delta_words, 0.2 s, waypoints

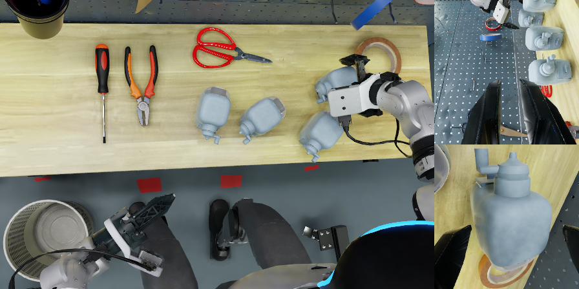R 405 799 209, -16 91 39, -32 -42 85, 82. L 54 728 -18, 81 0 59, 0 100 0, 16. Camera 876, 18 98 10, 98 -18 0

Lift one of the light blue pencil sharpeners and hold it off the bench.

R down 8 away 2 ccw 1 L right 0 tipaway 0 close 1
